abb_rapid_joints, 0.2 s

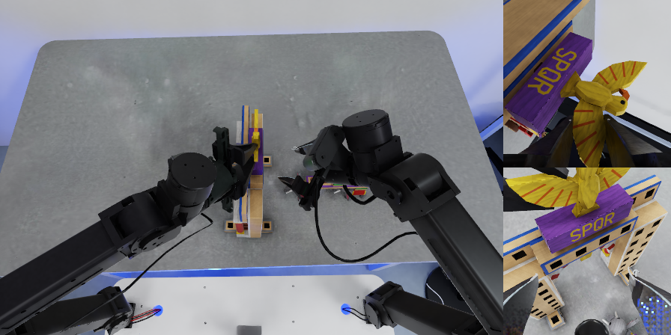R joints 30 71 78 -52 -23 -20, 261 -88 282, 36 67 -66, 86 -51 -5, 70. L joints -53 73 70 -18 -12 -113, 273 -11 311, 69 -61 -39, 49 0 87, 25. Camera 5 -8 847, 41 0 -91, -1 -100 0
T_ROB_R: MoveAbsJ [29.8,70.5,78.4,-52.4,-23.4,-20.5], vmax, fine, tool0;
T_ROB_R: g_MoveTo 70.2;
T_ROB_L: MoveAbsJ [-52.6,73.2,69.6,-18.4,-12.1,-112.8], vmax, fine, tool0;
T_ROB_L: g_MoveTo 25.3;

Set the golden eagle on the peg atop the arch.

T_ROB_R: g_MoveTo 69.8;
T_ROB_L: MoveAbsJ [-52.6,73.1,69.0,-17.7,-12.1,-113.0], vmax, fine, tool0;
T_ROB_L: g_MoveTo 0.0;
